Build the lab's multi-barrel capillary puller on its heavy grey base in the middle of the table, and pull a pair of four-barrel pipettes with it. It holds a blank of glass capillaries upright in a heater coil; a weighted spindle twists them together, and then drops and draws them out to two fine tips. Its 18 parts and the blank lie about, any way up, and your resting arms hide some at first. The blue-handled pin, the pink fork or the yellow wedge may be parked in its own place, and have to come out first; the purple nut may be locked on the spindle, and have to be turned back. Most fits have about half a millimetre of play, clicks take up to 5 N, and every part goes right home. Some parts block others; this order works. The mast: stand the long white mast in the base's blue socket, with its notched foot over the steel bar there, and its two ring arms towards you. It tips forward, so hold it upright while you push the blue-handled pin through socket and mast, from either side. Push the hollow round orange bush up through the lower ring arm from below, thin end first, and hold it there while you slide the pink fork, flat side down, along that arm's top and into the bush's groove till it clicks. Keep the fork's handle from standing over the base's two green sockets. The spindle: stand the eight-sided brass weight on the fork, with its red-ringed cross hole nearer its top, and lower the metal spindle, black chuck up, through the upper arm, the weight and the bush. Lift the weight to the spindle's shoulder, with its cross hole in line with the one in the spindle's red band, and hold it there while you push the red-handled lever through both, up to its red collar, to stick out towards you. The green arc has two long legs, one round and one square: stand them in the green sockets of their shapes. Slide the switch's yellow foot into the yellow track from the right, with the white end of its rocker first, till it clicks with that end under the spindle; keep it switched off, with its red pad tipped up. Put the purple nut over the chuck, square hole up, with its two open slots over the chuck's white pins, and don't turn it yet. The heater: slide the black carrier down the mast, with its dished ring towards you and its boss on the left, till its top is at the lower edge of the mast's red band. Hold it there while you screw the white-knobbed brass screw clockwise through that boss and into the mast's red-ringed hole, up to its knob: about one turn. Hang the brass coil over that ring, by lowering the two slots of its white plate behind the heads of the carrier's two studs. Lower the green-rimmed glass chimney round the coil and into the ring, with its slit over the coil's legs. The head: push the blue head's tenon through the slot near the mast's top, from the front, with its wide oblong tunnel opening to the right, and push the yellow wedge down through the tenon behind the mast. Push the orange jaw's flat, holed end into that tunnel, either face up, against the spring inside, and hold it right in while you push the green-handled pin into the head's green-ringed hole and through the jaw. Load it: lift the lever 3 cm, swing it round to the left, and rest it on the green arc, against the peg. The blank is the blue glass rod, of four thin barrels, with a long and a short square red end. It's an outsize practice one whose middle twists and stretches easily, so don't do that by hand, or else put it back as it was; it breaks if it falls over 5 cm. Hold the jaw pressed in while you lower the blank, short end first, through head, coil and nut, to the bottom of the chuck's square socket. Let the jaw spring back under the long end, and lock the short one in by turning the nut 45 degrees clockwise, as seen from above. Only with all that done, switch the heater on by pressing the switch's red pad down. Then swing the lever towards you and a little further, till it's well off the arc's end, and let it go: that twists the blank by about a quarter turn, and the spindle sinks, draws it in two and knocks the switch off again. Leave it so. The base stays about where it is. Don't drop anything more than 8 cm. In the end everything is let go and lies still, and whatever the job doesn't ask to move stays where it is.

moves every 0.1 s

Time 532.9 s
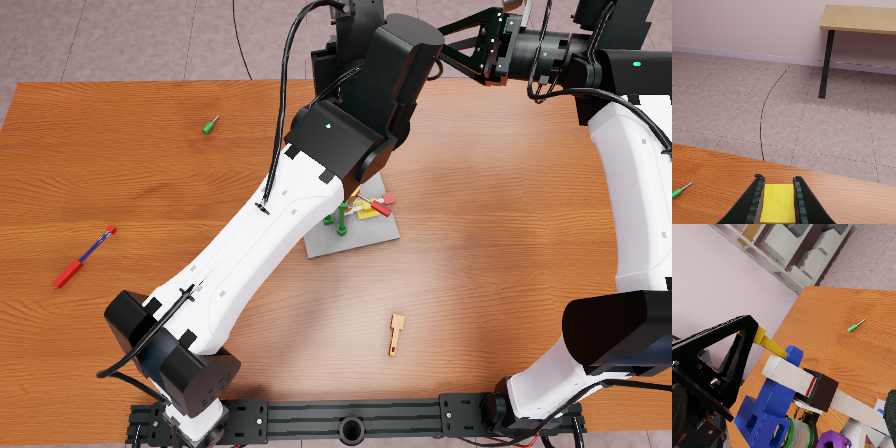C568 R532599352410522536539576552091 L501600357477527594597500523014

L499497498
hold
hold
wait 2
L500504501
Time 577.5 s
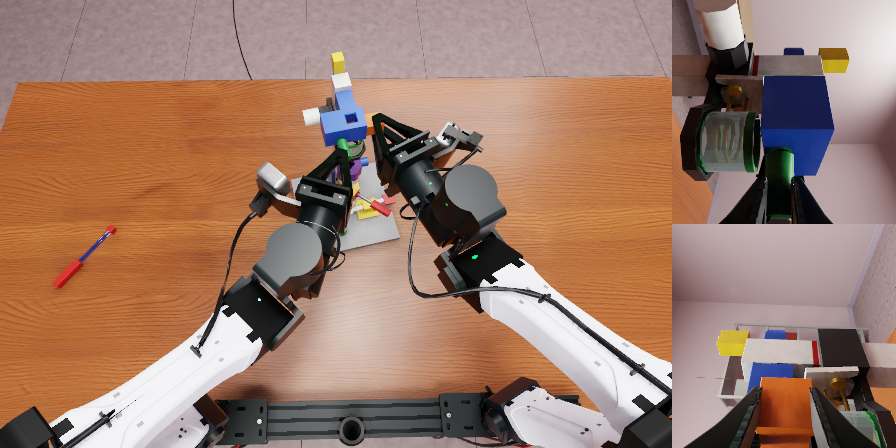C568 R514618339451498587500600502022 L503621325529498596500400498013

R490499495500495500490 L491496507501495499490
R490499495500495500490 L491496507500495499490
R490499495500495500490 L493496506500497499490
R490499495500495500490 L496495504501498499490
R490499495500495500490 L499495503501500499490
R490499495500495500490 L501495502501501499490
R490499495500495500490 L503495501501502499490
R490499495500495500490 L503495501
R490499495500495500490 L503495501
R490499495500495500490 L503495501
R490499495500495500490 L503495501
R491499495500495500490 L503495501
R490499495500495500490 L502495501
R490499495500495500490 L502495501
R490499495500495500490 L502495501
R503496501501502500490 L500496501501501499524
R516493508502508501490 L499497500501500499524
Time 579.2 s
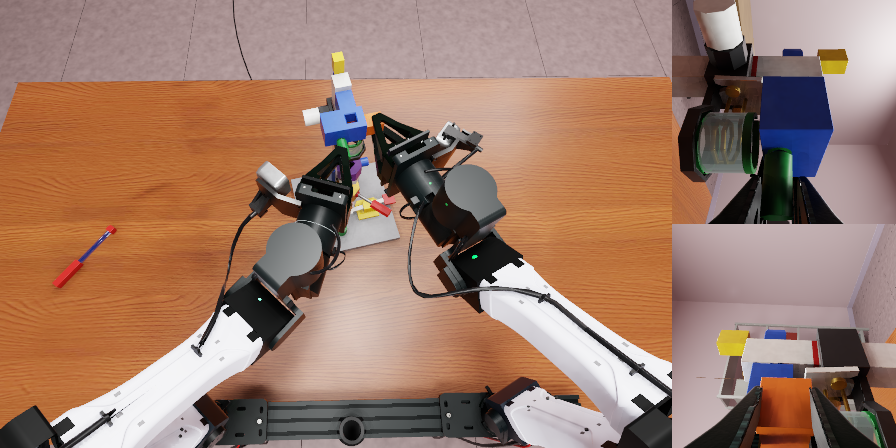C568 R514618339451498587500600502022 L503620325529497596499400497027

R516493508502508501532 L500497499501500499518
R515493507501508501532 L501499498
R521497497501508501524 L503500496
R530500488500509500500 L505500494500499500500
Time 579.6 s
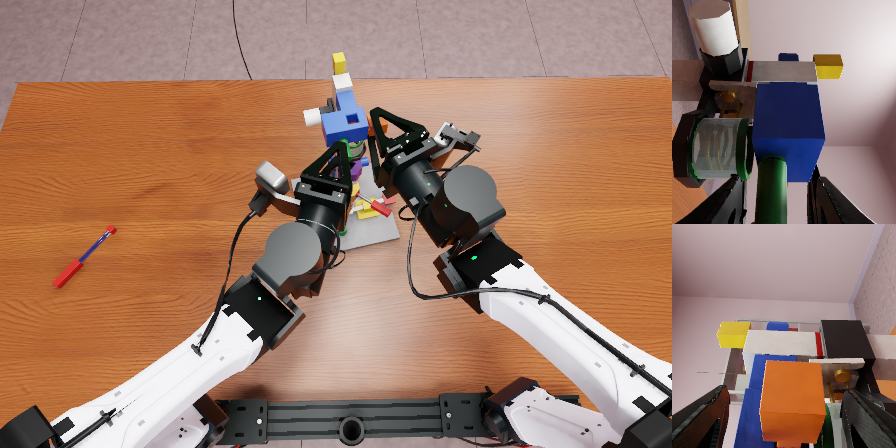C568 R513617337449497586500600503052 L503620325527497596499400497036

R533503483501507497500 L507501490499498500500
R532509484502506494500 L510501486499497500500
R528514493503503490500 L509500486
R527517500505502486500 L507501487499497500500
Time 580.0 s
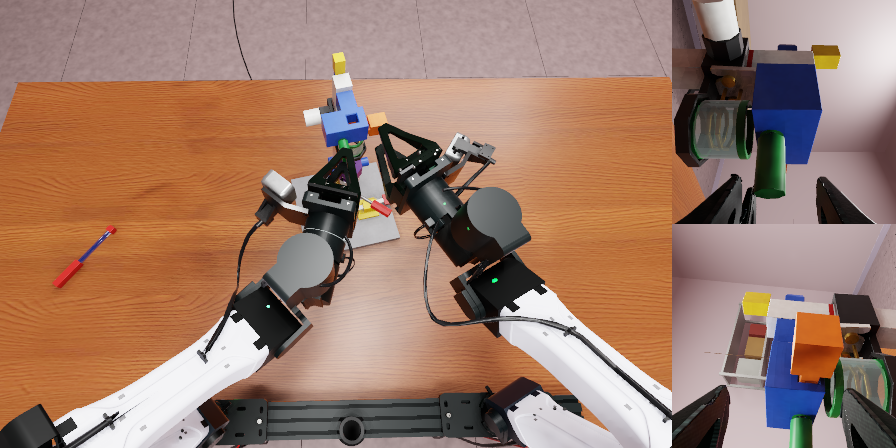C568 R516616329443495582504600508052 L505620322524497597499400497036

R528516504507501483500 L504501491
R527516502510499481500 L503501493
R531515500513499479500 L502501495500500500464
R534515499515499477500 L504501495500501500464
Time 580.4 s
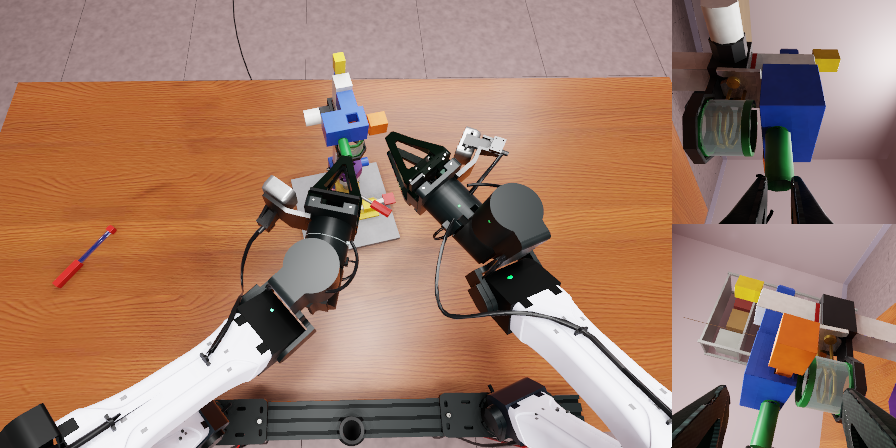C568 R520618328435497576520596520052 L505620322521497598499400497006

R541514499519500473500 L504501495500502500488
R545513499523501470500 L504500495
R552515498528502465500 L504500495
R556518497531503462500 L504500495
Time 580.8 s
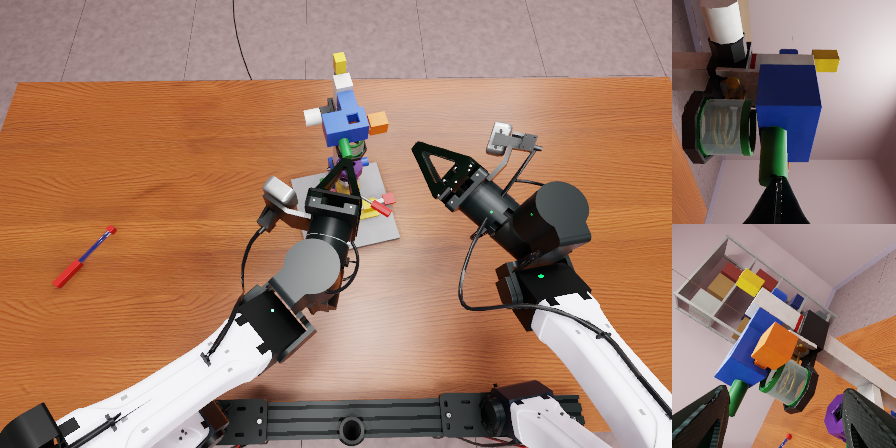C568 R531620327430498572543578544052 L505620322521497598499400497000

R558518493534504459500 L504500495
R557518489537504457500 L504500496
R552516486536503460500 L504500496
R547517485533503463500 L503500497
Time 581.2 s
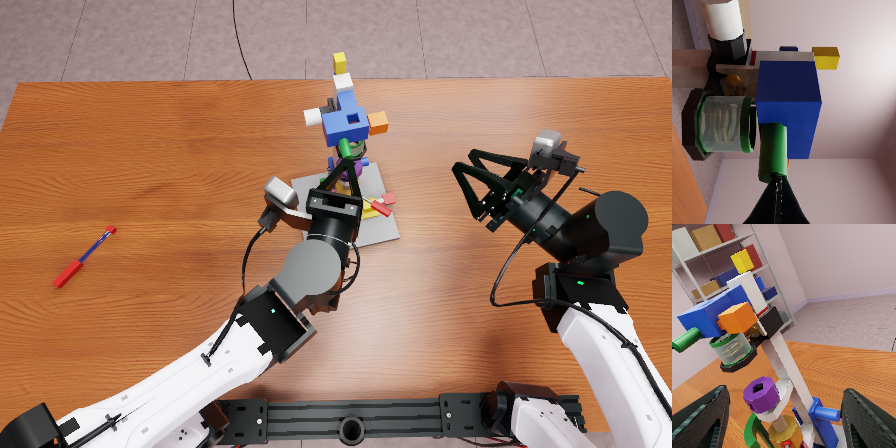C568 R547623323428499570565536567052 L505620321522497598499400497000

R537515487527503470500 L502500497
R531512489523504476500 L502500497
R523510494514506485500 L502500497
R519510499507508492500 L502500497
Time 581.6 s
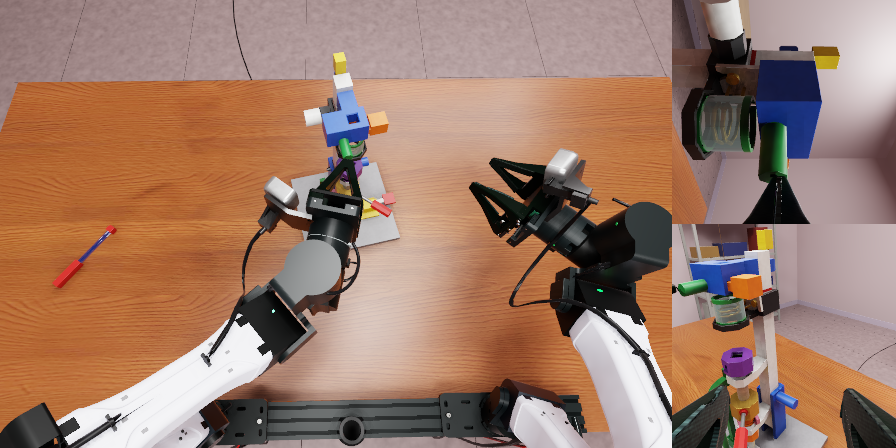C568 R552624319424499565565504576052 L505620321522497598499400497000

R517509503502509496500 L502500497
R518510505499510499500 L502500497
R519510507498511500500 L501500497
R520509508498512501500 L500500498
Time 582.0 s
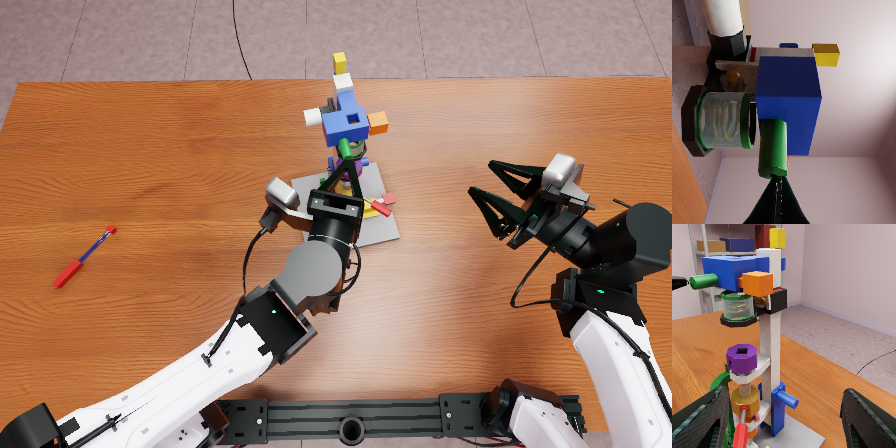C568 R551625318423500564564499577052 L506620321522497597499400497000

R520509508498512501500
R520509508498512501500
R520509508497512501500
R520509509497513501500
R520509509497513502500 L500502499
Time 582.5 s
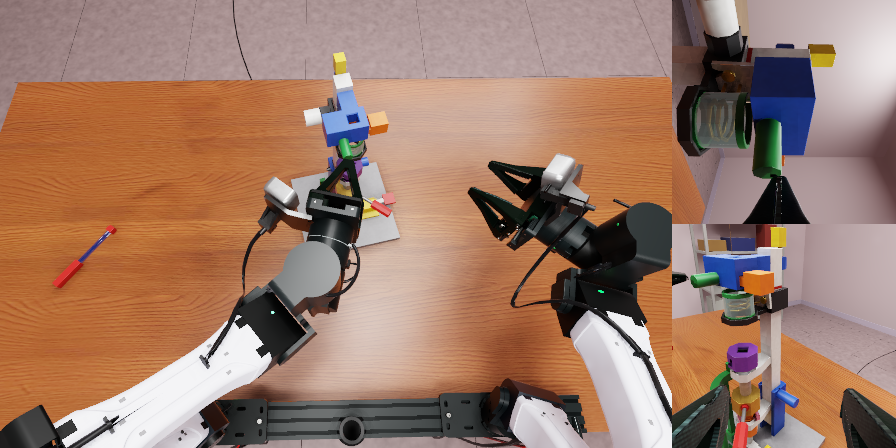C568 R551625318423500563563499577052 L505619321522496597498400497000

R520508509498513502500 L501503499
R520508509497513502500 L501503499
R520510509497513502500 L500503500
R520510509497513502500 L500503500
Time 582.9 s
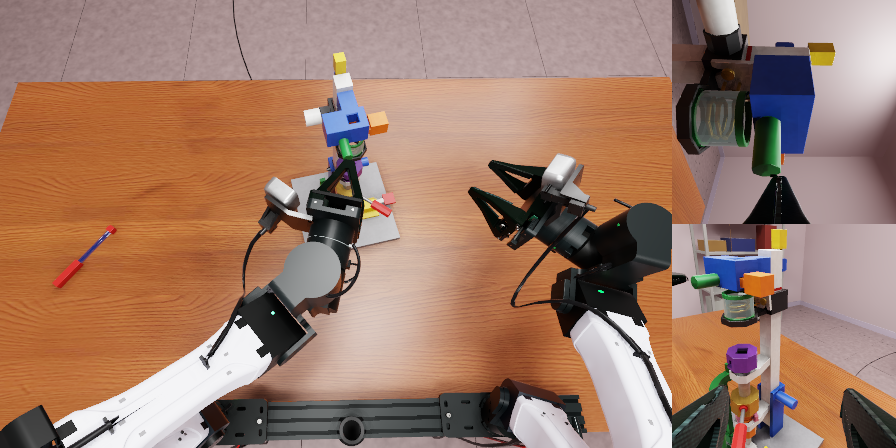C568 R551624318423499563563498577052 L506619320523496597498400497000

R520510509497513502500 L500503500
R520510509497513502500 L500503500
R520510509497513502500 L500503500
R520510509497513502500 L500503500
R520510509497513502500 L500503500
R517507509497511502500 L500503500
R513503508498509501500 L500503500
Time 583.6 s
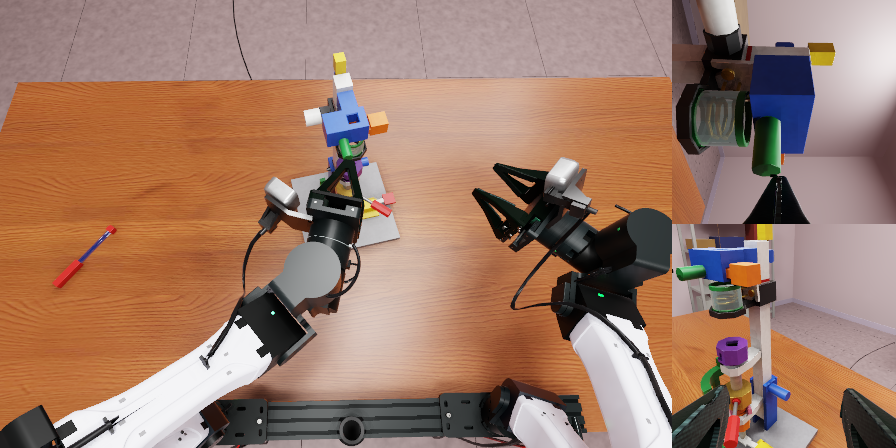C568 R554627318426500567567500574052 L506619320523496597498400497000

R510501506499507501500 L500503500
R508500505499506501500 L500502500
R507501505499506501500
R507501505499505501500
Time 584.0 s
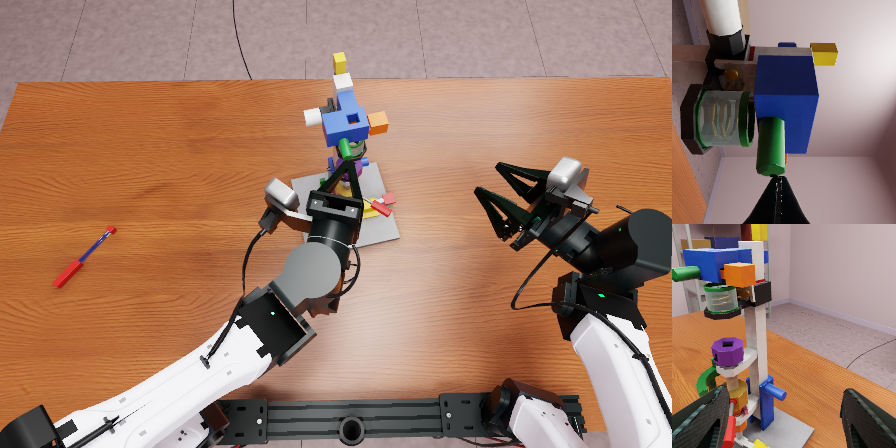C568 R554627319427500568568500573052 L506620320523497597499400497000

R506501505499505501500
R506501504499505501500
R506501504499505500500 L501502502499502501500
R506501504499505500500 L502504503499504502500
R506501505499505500500 L500503505499504502500
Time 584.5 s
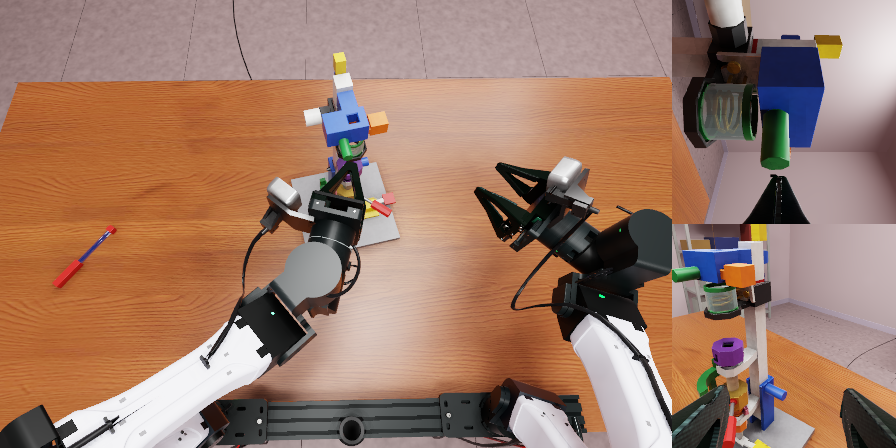C568 R554627319427500568568501573052 L507620320526498597499400498000

R506501505499505500500 L497502508499503501500
R506501505499505500500 L494501508
R506501505499505500500 L493500508
R506501505500505500500 L492500508500499500500
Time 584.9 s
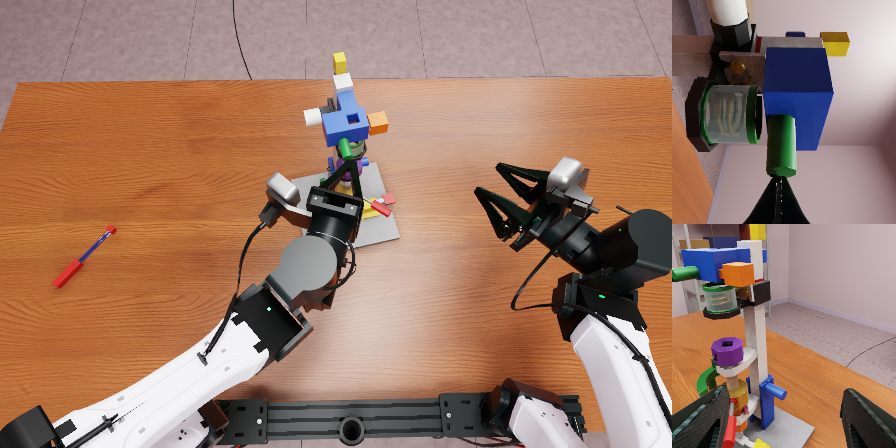C568 R554627319427500569569501573052 L506621322528499596500400499000

R506500505500504500500 L490500509500497500500
R506501505500504500500 L490500508500497501500
R506501505500504500500 L488501509500496501500
R506501505500504500500 L489500508500496500500
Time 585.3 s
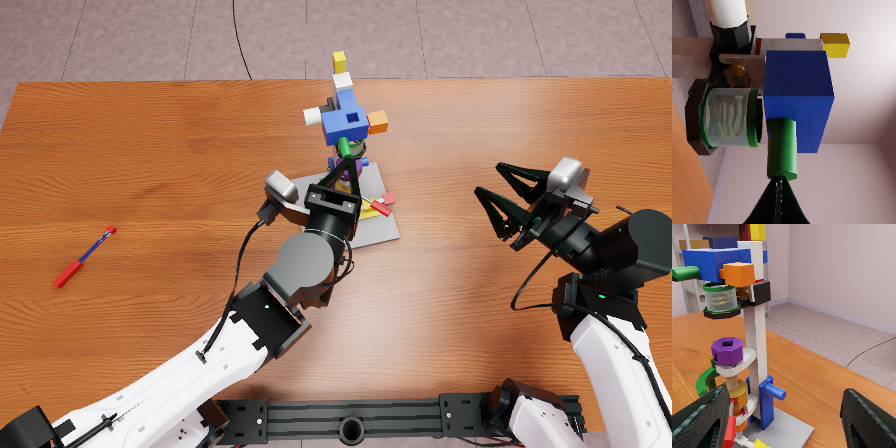C568 R554627319427500569569501573052 L506621322529499596500400499000

R506501505499504500500 L489501508500496501500
R506501505499504500500 L492500505500497500500
R506501505500504500500 L495500503
R506501505500504500500 L497500501500498500500
R506501505499504500500 L499500500
R506501505499504500500 L501499498500499500500
R506501505499504500500 L501499499
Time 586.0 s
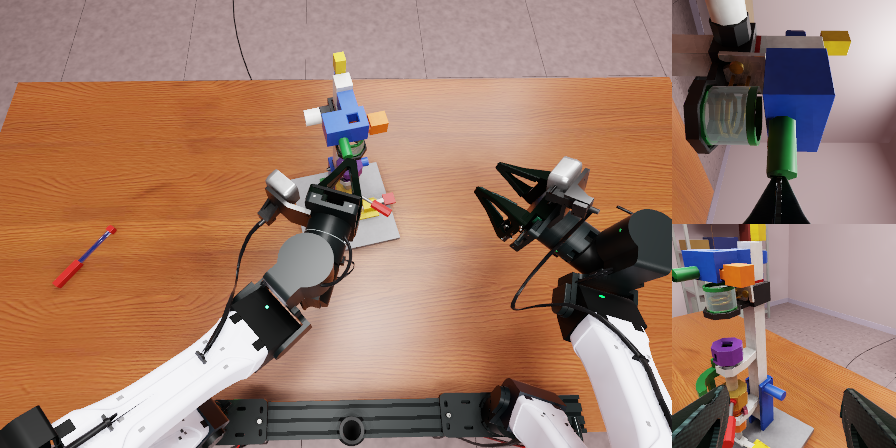C568 R554627319427500569569501573052 L507621322529499596500400499000

R506501505499504500500 L499499500
R506501505499504500500 L498499501
R506501505499504500500 L498499501
R506501505500504500500 L498499501
